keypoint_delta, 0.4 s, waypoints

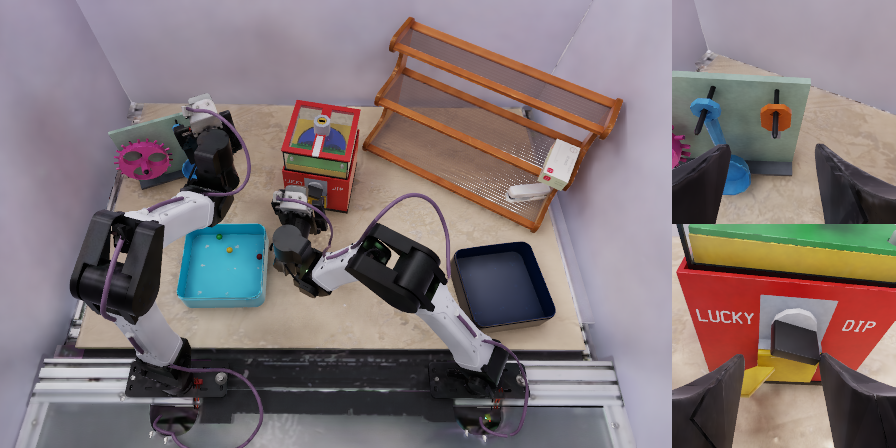R -47 865 543, 18 0 98, 98 -12 -17, 57. L -271 757 649, -39 10 92, 92 -5 39, 64. Camera 963, 2 88 48, 100 -2 0

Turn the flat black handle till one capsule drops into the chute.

R508487502523428496477570504 L500500500496500498504500502
